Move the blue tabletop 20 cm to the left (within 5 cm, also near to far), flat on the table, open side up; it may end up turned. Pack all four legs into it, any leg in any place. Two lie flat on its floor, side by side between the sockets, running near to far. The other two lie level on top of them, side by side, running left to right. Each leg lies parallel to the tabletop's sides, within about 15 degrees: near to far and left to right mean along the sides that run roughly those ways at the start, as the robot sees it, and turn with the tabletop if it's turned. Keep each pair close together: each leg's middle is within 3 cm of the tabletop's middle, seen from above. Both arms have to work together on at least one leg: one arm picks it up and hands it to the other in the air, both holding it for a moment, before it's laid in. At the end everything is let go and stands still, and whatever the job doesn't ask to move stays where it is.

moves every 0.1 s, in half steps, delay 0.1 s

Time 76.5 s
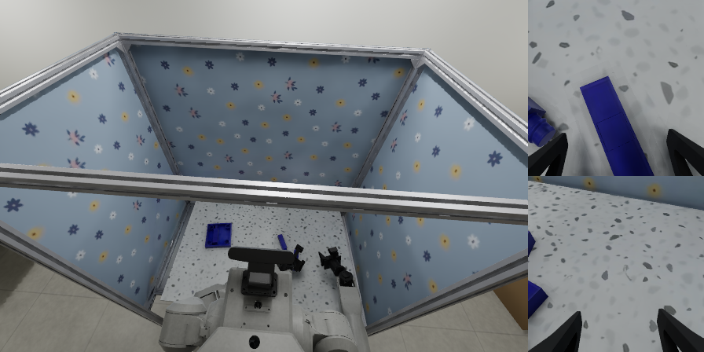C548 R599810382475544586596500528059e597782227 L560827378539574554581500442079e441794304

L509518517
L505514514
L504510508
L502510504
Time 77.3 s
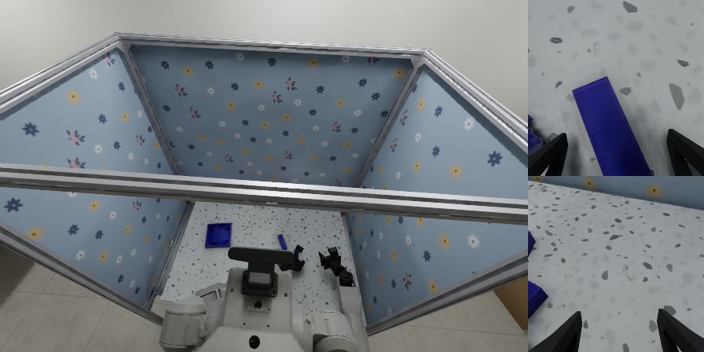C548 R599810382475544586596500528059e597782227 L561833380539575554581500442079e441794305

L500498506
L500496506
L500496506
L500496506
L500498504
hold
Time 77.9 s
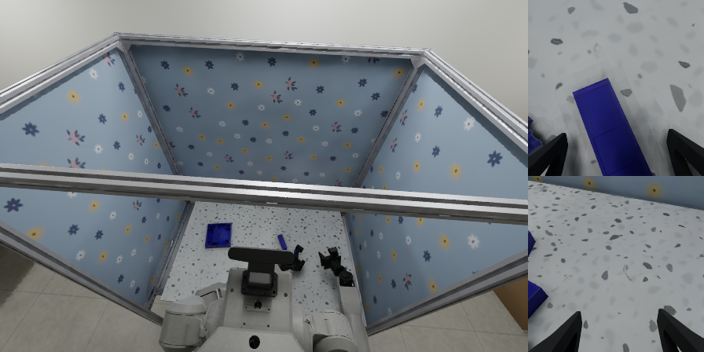C548 R599810382475544586596500528059e597782227 L561833380539574555581500442079e441794305

hold
hold
R500500500500500500509 L500500500500502500460
R500500500500500500509 L500498500500502500460
R500498500500500500505 L500498502500500500460
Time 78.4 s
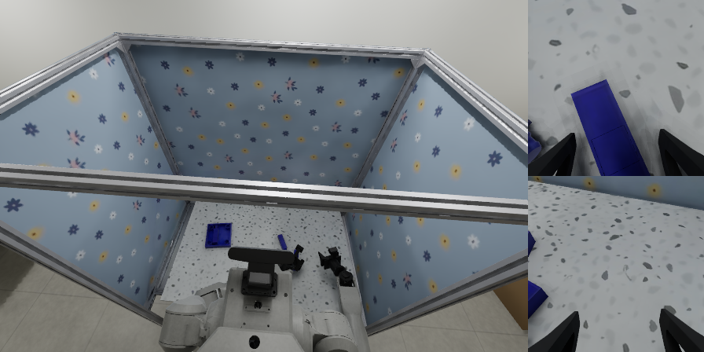C548 R599810382475544586596500528065e597782227 L562833380540574554581500442055e441794305

L498498500500500500470
L500498498500500500485
R500498500 L500500500500500500486
L500500500500500500486
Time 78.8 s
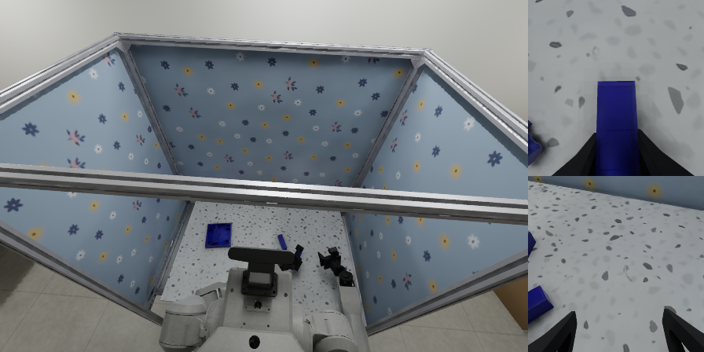C548 R599809382475544586596500528067e597782227 L562833381540574555581500441030e441794306

hold
R480504493496498498500 L500478498
R457510489494496498500 L500460498
R449512489494494498500 L492438500500498498490
R457510491494496498500 L479430509
R467506492496496496500 L475430512500496498490
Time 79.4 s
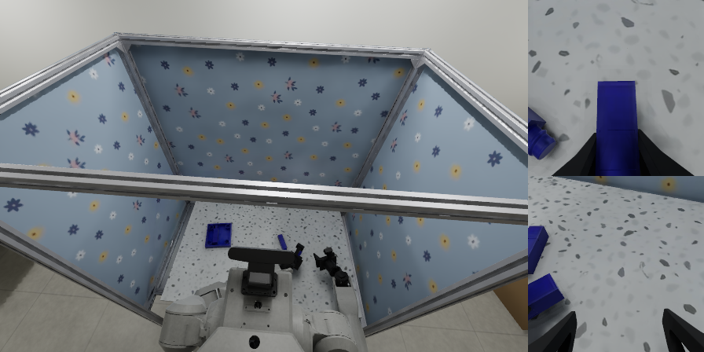C548 R590811380473548583595501531067e597782226 L560822382539574555581500442030e440794305

R467504492496496496500 L456462509500492500490
R465506490496496498500 L439486514500490500490
R463506492496498498500 L425498515498488500490
R480504495 L449502511500492502490
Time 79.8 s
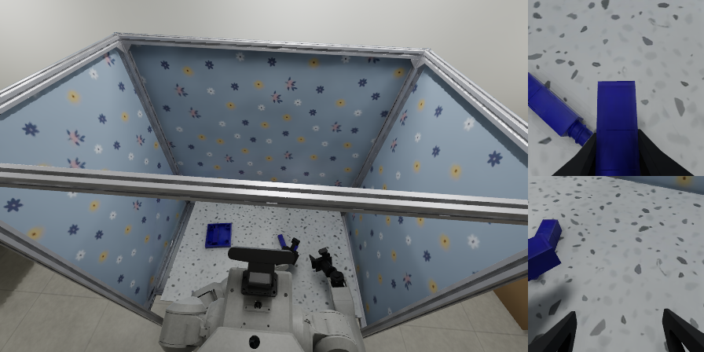C548 R585812378472550582594500533067e596782225 L552816384537574557584500446030e437794304

R478504495496498498500 L453500511500492500490
R474506494 L445498515500492498490
R465504492496496498500 L433498514500490500490
R476502496 L445504515500492502490e475500482
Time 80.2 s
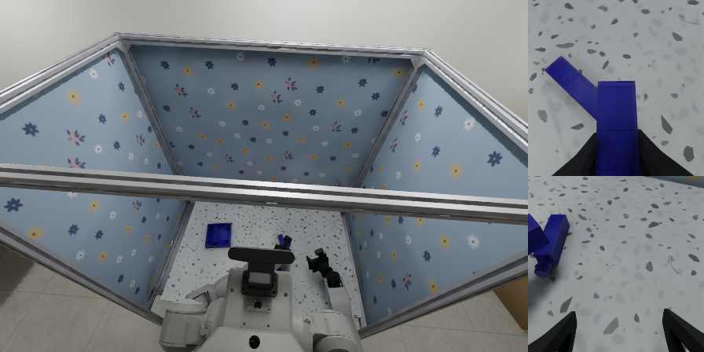C548 R580813377471553580594500534067e595782225 L541816387533574559587500451030e431794302

R480504495498498498500 L449504513500492500490e479502479
R474506494496498496500 L446500509498490498490
R463506492496496496500 L433498514500488500490
R476500496 L451502511500492502490
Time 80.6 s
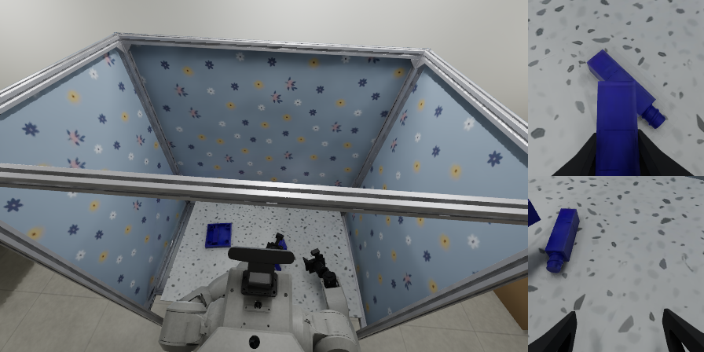C548 R575814376471555578593499536067e595782225 L530816391529574561590500457030e425794298

R480502497498498498500 L449502515500492502490
R476504496496498498500 L443498516500490498490
R464504494496496498500 L429498518500488498490
R476500498 L447504511500494502490
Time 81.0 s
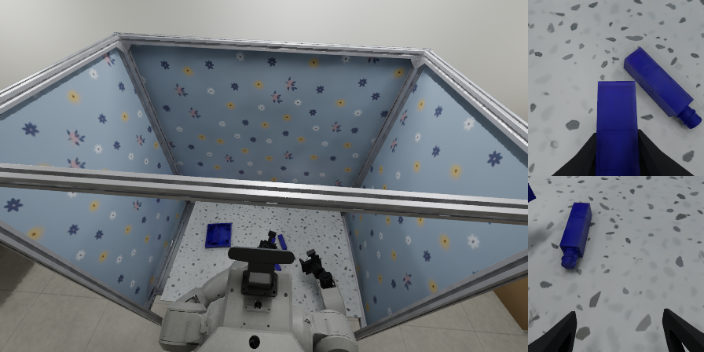C548 R568816373469558575593500538067e594782224 L517815395524574563593500464030e419792296

R480500499498498498500 L453504511500494502490
R476502498496498498500 L443496518500490500490
R464502496496498498500 L433498516498488498490
R476498499 L449502513500492500490
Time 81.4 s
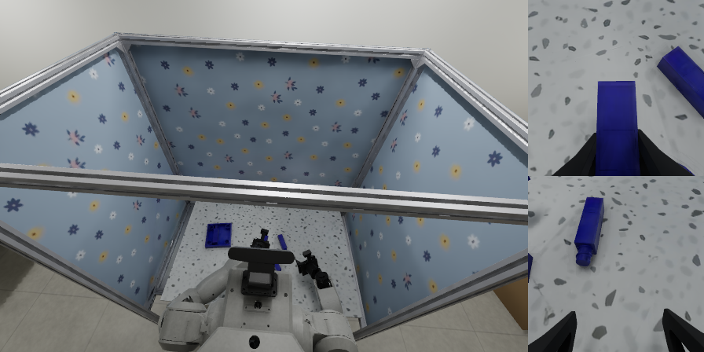C548 R563817372469561573592500539067e593783225 L506815398520574564595500470030e414791294

R478500499498498498500 L449502511500492502490
R476502498 L441498516500490500490
R466502496498496498500 L435500514500490498490
R478500497e504500506 L449500513500492500490
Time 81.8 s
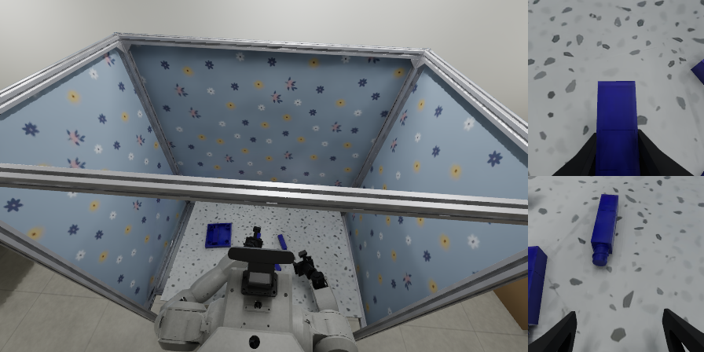C548 R559818371468562572591500541067e592783225 L497815401517574565597500475029e409790293

R480500499498498498500 L449500513500492502490e485496485
R474500498496498496500 L445500515500490500490e485496483
R468500498496496496500 L435502514500490498490
R478498499 L454502509500494500490
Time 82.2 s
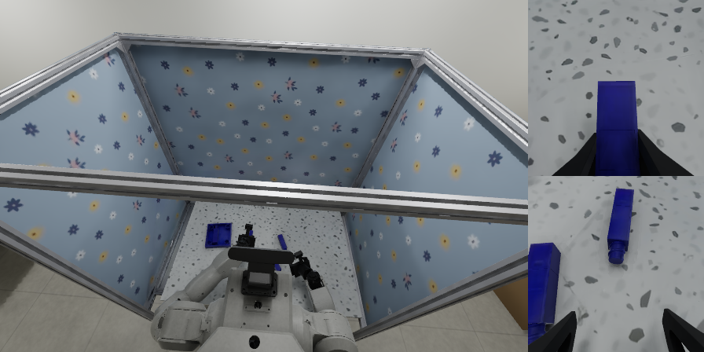C548 R552819369467565568590501543067e591784226 L484815405512574566598500482029e405788290

R482500501 L449502511500492502490
R476504498498498498500 L443500516500490500490
R464504494494496498500 L431502518498488498490
R476498499 L449500513500492502490
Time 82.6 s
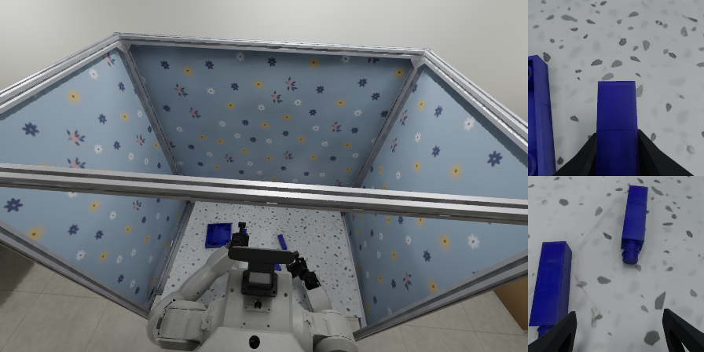C548 R548820368468567567590500543067e591785226 L475815408508574567599500487029e401787289

R480496503 L451502513500492502490
R474502498498498498500 L441502516500490500490
R464504494496496498500e503504514 L431504516500488498490
R476500499e509502513 L447502513500492502490
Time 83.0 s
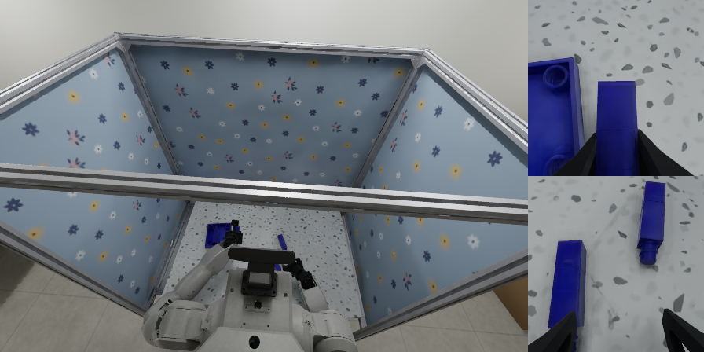C548 R543821367467569565589500545067e589785227 L464814411505574567600499494029e397785288

R482498503500498498500 L449502513500492502490
R480500499498498496500 L443500518500490500490
R470502496496498496500 L441504516498490500490
R476500499 L447502513500492502490
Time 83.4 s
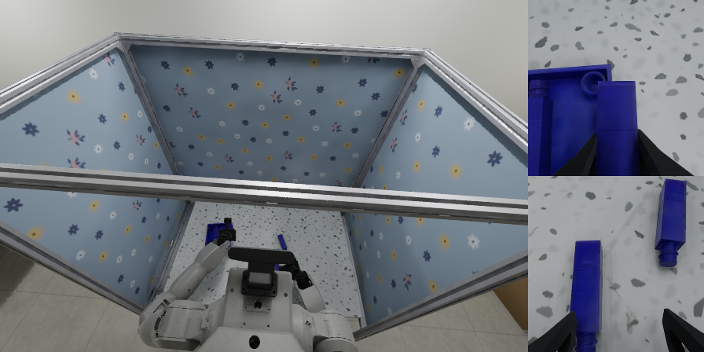C548 R537822366467571561588501547067e589786229 L452814415499574567600500501029e393783288

R482498501500498500500 L461508510500494500490
R484500501498498498500e505502510 L472516506
R486500501 L474516506500496500490
R486498501 L476514503
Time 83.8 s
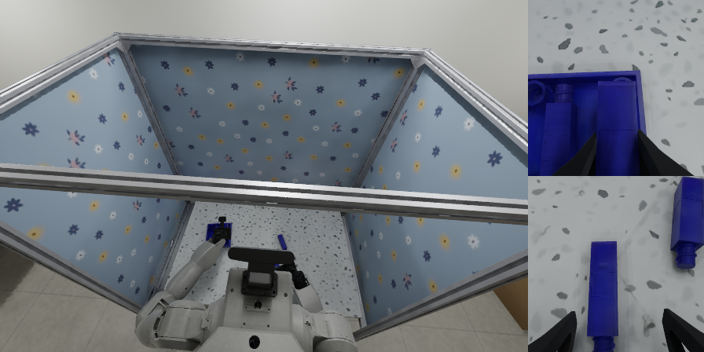C548 R533822365467573560588501548067e588787230 L445816417497574567600500504029e391781287

R490500501 L480510503500496500490
R492500500500498500500 L482508505
R490500501 L484508505
R492500502 L484506505500496500490
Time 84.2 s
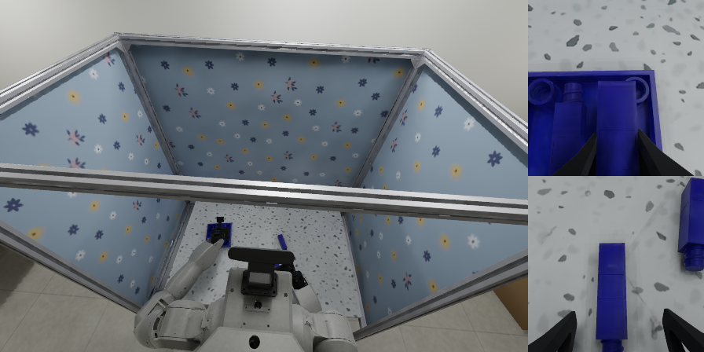C548 R532822365467573560588501548067e588787231 L442818417496574567600500505029e391781287

R490500501498500498500 L482506505
R494500500e509502509 L490504503
R496498504e511500509 L496504500
R500498506
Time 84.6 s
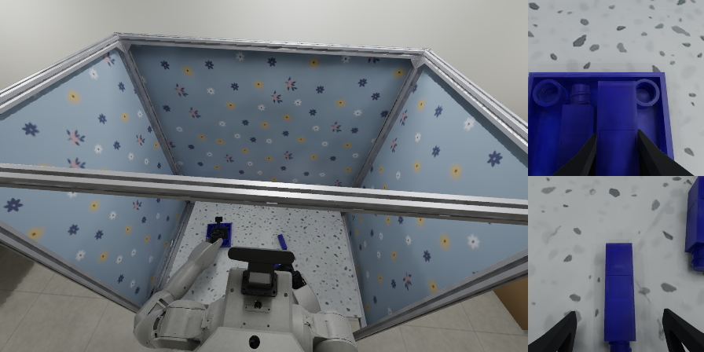C548 R530822364466574559588501548067e588788231 L440819418495574567600500507029e390781287

R504500504
hold
hold
R500504502 L498506500
R500508504 L496512500
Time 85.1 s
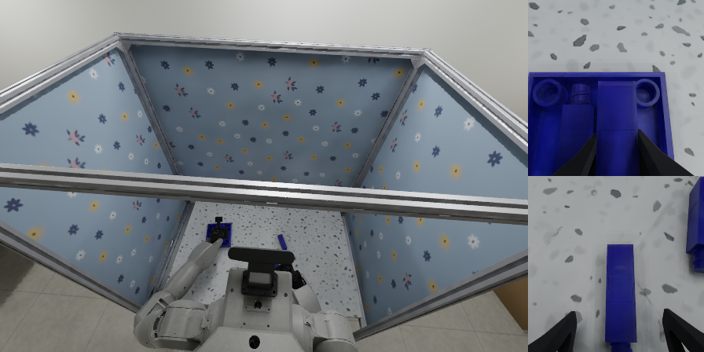C548 R530822364466574559587501548067e589788232 L440819418495574567600500507030e390781287

R498510504 L496516500
R500514504 L496516500
R498514502 L498516500
R498512502e512498505 L498512500
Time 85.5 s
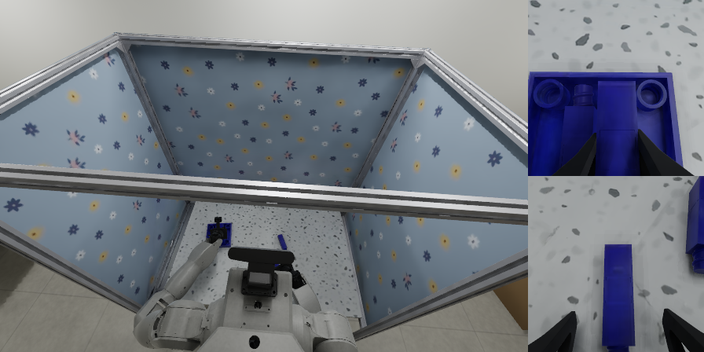C548 R530824365466573559588501548067e589788232 L439821419495574567600500508030e390781287

R498512502e514498507 L500514500
R500512502 L500514500
R502512504 L500516500
R498512504 L500516500
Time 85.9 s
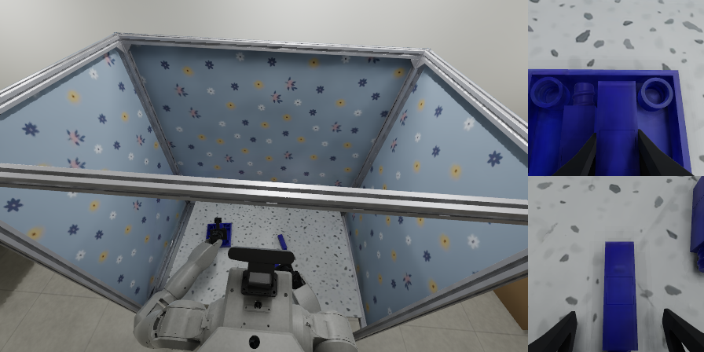C548 R530826365467573559587501548067e590787233 L438823419494574567600500508030e390781287

R498512504 L502516500
R498512502 L502514500
R498512500 L502512500
R498514502 L502514500
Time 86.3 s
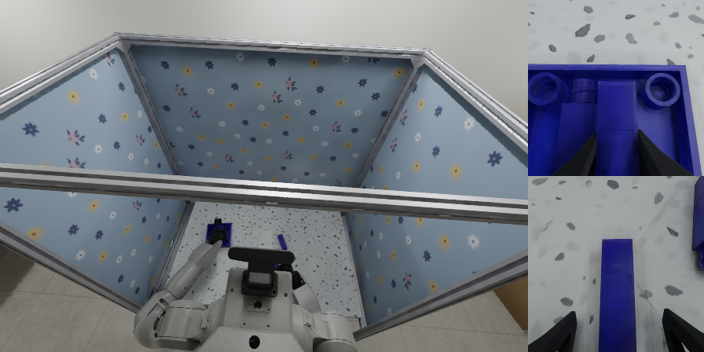C548 R530828366467573559588501548067e591788234 L437826419494574567600501508030e390781287

R498514502e512498507 L504516500
R498514502502498500500e514498507 L502516500e514510495
R498512502 L502514500e516510495
R504512504 L508516496
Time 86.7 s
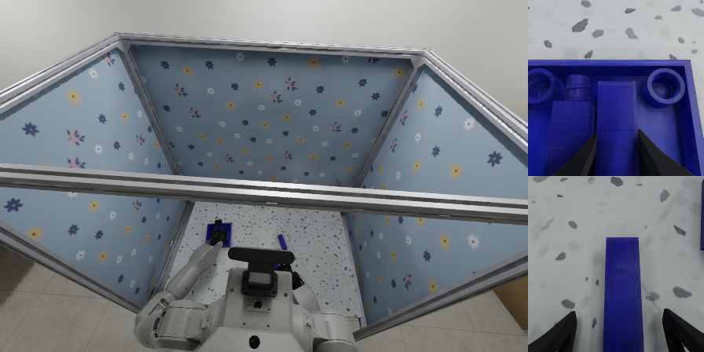C548 R529830366466573560587501549067e592787234 L438830419494574567600501508030e391781286

R500506502 L502510498
L502504500
L500504500
L498504500
L498504500
L498504500
L498504500
L498504500
L498502500
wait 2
R500500500500500500460 L498502498498500500514
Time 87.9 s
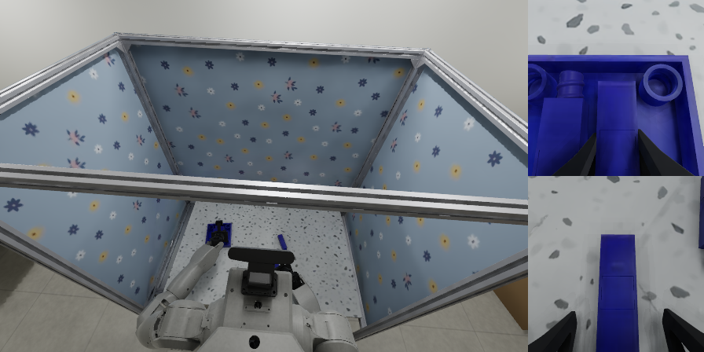C548 R530831366467573560587500549067e592787235 L439831419495574568600500507030e393782286

R500500500500500500460 L498500498500500500507
R500498500500500500462
R500498500500500500482
R500498500500500500486 L502498498
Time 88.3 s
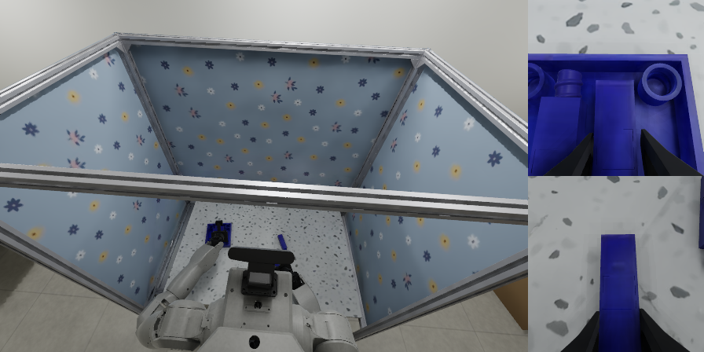C548 R530831366467573560587500549029e592787235 L439831419495574567600500507037e393782286

R500498500500500500486 L502496500
R500498500500500500486 L502496500
Re514496507 L502496500
R500478500e516496507 L502494500
R502460500 L502492500
R479450515500494500490 L502488500
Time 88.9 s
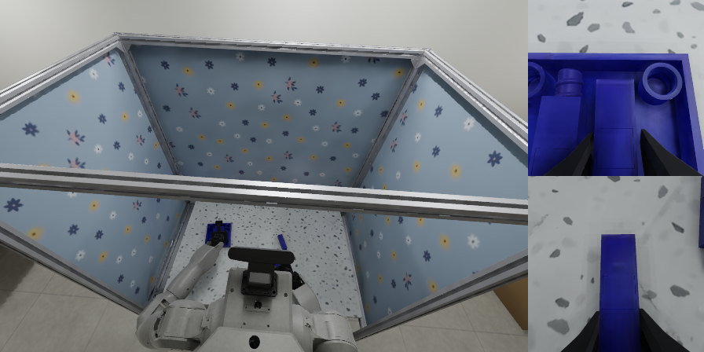C548 R530830366467574559587500549029e594787236 L439831419495574567600500508037e393782286

R452454527502486502490 L502486502
R446456535502482502490e519512573 L502484502e506504500
R448468541502482500490e521510583 L500486502e506504500
R449482545502480498490 L502488502
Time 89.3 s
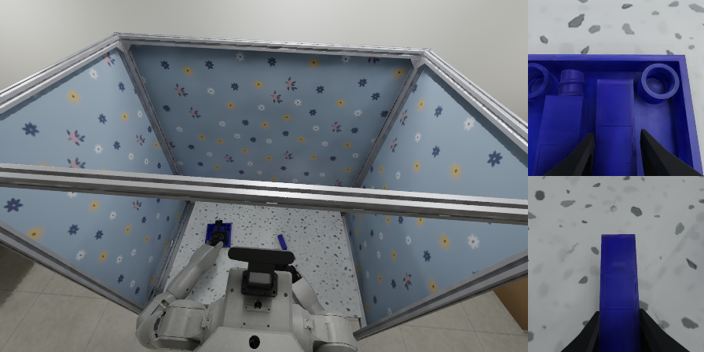C548 R519821371460573555581501559029e595789247 L438829419494574567600500508037e393782285

R443488550502480500490 L506488502
R466492532502488500490 L504490502
R464490532502488500490 L504484502
R450496533500484500490 L502478502
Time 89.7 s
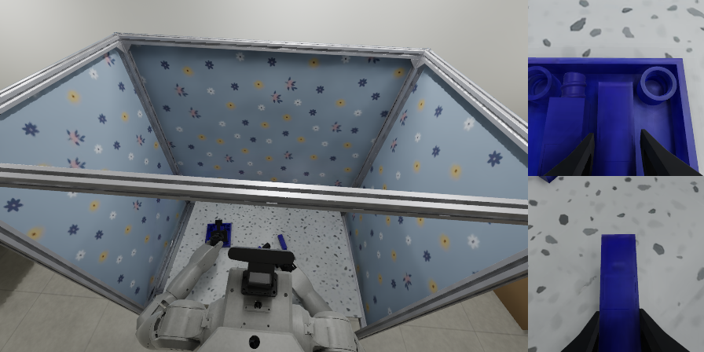C548 R511820377454573551574500567029e597791262 L438828418494574567600501507037e393783285

R434492542500478500490e504498600 L502474504
R464484538504488500490e511494573 L502482504
R464484538504488500490 L500474498
R454492539502484498490 L498460492
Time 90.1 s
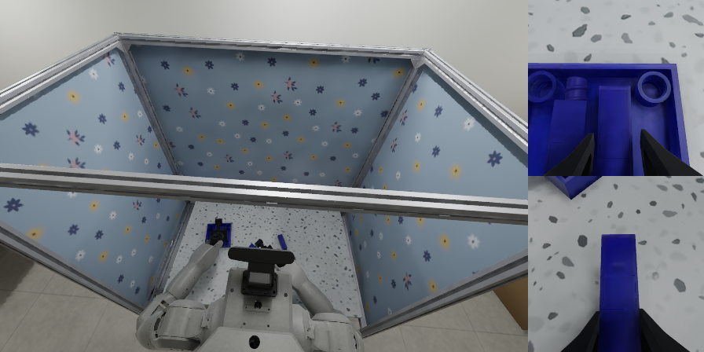C548 R501818383448573545566500576029e596791276 L439824418495574567600501508037e392782285

R438496540500478498490 L497450490504502500500
R460486537502488500490 L498468494
R464482540504488502490 L493486480504502500500
R450490537502484502490e493482581 L488492467506504500500
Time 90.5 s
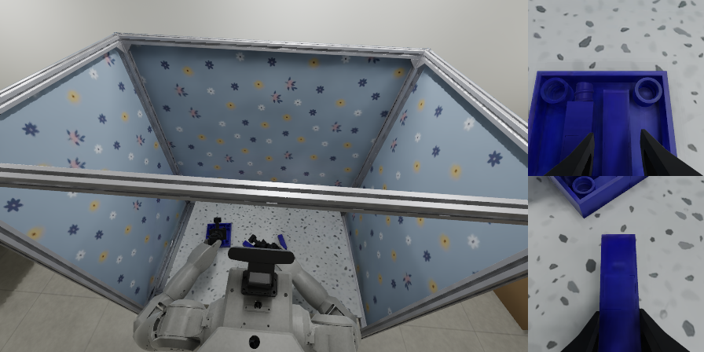C548 R491818388444573538557500582029e594790288 L438817416495573568600500507037e390781283

R436496538500478500490e486478597 L485492455508506500500
R460484539502488500490 L488494471
R459478547504488500490 L488492473504502502500
R446488539502484500490 L490490469506504500500
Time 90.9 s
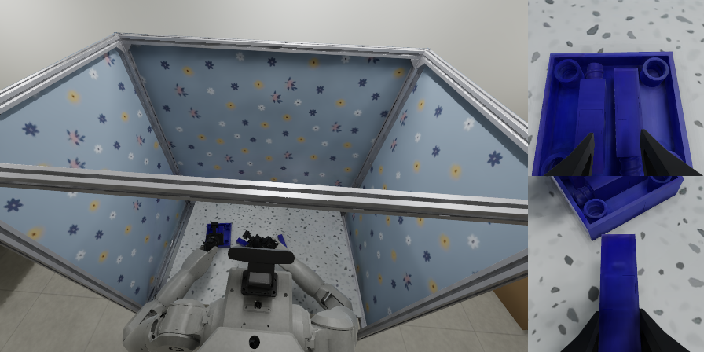C548 R482816395439573532546500589029e592786303 L435818408496571570600500505037e384777274

R434496538500478500490 L488484463510504499500
R456486533502488502490e482478561 L486498471
R458482537504488502490 L490502469504504502500
R450488537502482500490 L492492466508504500500
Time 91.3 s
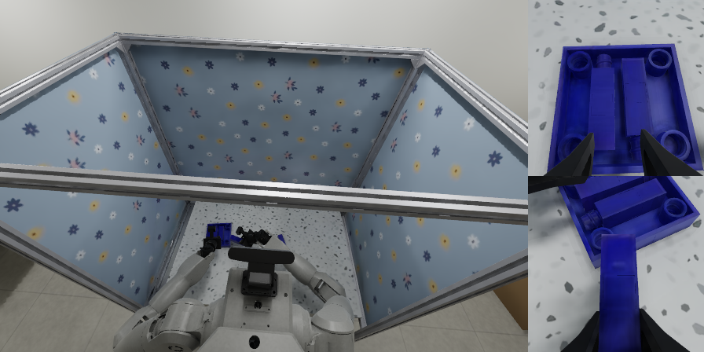C548 R472816399436573524536501593029e587783315 L433816403497568573600500503037e380773269

R441496546500480498490 L484482461510506501500e477474451
R452482535502488502490 L488498469e490486465
R450478535504488504490 L492502468502502500500
R444488532502482502490 L496494464506504498500
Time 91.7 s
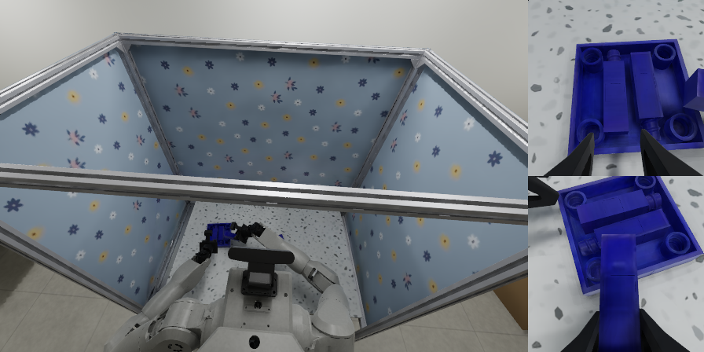C548 R461814406433572516523500597030e579777328 L429814397498564577600501502037e375768260

R440500540500480498490 L493488458508506498500
R454484533502488500490 L488500469
R450476535504488502490 L490498471504504502500
R444486530500482502490 L490490471508504500500
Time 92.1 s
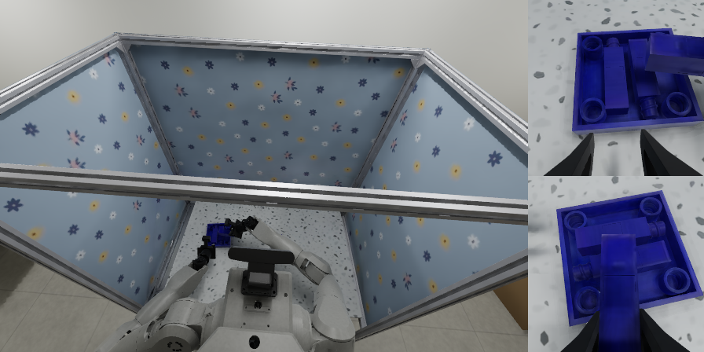C548 R453814411432573509513500599030e572772336 L428814390501562579600500499037e372764255

R448500537500484498490 L488488467508504500500
R452486531502488502490 L492502464502504502500
R459490523502490502490 L496498472504504502500
R469506516500490500490 L497490478506504500500
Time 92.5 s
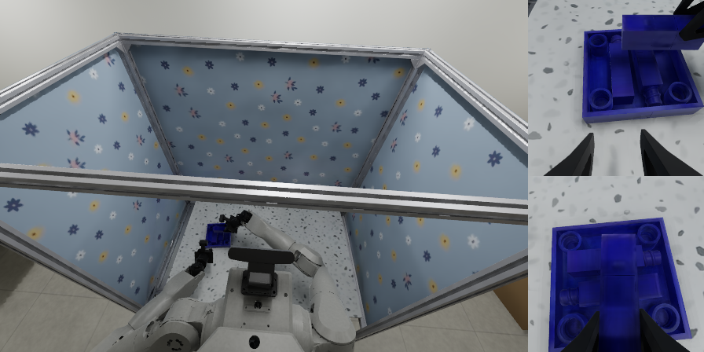C548 R444813417432573502503501600030e562767343 L426813384502558581600500498037e369759250

R477516515500492500490 L495492482
R479510511 L497496482502504500500
R483506509500496500490 L499496488
R482504507 L497494490e499492486
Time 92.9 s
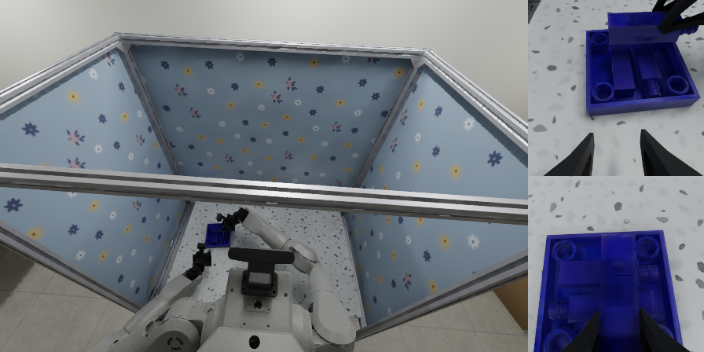C548 R440815419432573498498501600030e556764346 L425812381503556582600500496037e367755246

R485502509502496500490 L498494492504502500500
R484504507 L499494490
R487504509500496500490 L501498488
R488502505 L502496494
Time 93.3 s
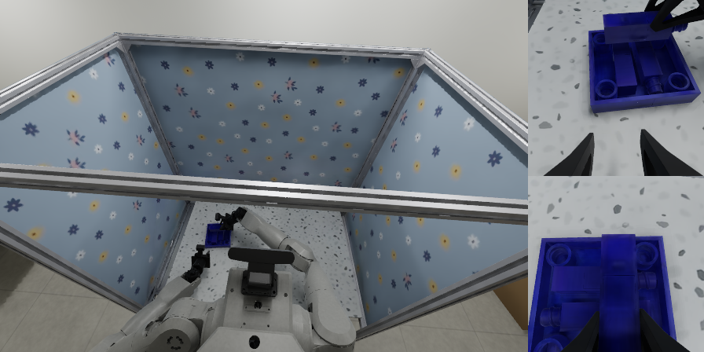C548 R438816421432573496495500600030e552763347 L423812379503555583600501495037e366753244

R492498502 L502494502
L504492504
L504492504
L502494504
